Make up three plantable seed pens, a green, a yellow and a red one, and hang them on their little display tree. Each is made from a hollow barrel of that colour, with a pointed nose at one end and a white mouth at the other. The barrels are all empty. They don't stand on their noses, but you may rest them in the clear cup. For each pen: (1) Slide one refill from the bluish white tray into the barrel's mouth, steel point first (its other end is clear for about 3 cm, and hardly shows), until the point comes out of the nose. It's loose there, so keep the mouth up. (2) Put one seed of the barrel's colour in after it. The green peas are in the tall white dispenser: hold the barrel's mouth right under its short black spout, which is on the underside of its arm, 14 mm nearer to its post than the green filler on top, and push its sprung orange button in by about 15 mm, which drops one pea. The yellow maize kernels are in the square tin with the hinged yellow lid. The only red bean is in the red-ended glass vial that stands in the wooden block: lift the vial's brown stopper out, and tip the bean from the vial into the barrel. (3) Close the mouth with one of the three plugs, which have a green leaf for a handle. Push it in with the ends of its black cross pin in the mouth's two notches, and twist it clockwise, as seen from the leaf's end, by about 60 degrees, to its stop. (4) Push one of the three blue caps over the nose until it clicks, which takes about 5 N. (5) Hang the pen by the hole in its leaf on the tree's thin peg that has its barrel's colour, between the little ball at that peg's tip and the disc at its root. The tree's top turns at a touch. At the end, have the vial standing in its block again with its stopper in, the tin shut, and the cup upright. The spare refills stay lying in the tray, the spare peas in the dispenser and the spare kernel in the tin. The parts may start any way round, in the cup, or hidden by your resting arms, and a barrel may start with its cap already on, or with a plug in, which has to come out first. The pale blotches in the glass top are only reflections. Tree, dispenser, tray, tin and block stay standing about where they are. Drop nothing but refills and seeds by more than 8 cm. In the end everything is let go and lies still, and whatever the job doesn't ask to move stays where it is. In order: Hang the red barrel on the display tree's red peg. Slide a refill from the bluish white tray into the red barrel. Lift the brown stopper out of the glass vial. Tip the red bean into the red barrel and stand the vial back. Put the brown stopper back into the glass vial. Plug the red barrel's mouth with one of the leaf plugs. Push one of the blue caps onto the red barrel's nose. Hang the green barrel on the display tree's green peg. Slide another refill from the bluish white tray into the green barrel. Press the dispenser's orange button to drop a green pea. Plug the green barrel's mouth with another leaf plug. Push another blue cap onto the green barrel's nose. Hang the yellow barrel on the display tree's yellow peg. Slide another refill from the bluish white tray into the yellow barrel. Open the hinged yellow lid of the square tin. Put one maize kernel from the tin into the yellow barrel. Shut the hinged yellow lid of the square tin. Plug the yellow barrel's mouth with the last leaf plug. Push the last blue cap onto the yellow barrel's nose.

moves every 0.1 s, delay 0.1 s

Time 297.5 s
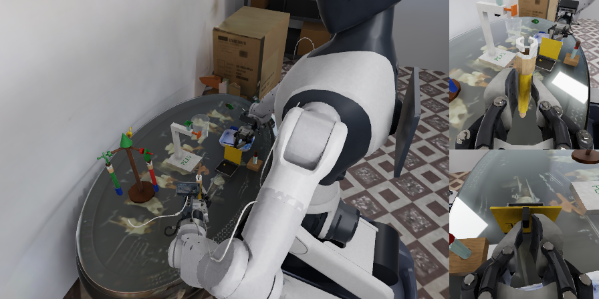C544 R508725484449520416415500552007e586648526 L476694405504504600600496496016e507631303

R494496489518500490494
R495497489518500490494
R496498488518499490494
R496499488518499490494
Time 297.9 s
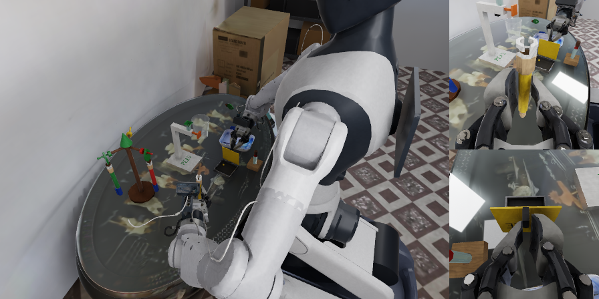C544 R505723480453546425415499553007e591640531 L476694405504504600600496496016e507631303

R496500488518499490494
R496501488517499490494
R496502488517498490494
R495503487517498490494
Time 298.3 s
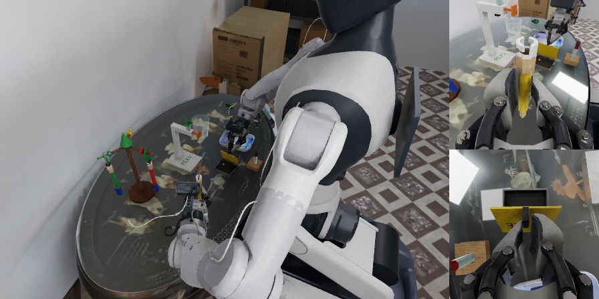C544 R503724476461570440415498553007e589636533 L476694405504504600600496496016e507631303

R495504487517499490494e480506495
R495505488517499490494e476509492
R495506488517499490494
R494507487517499491494
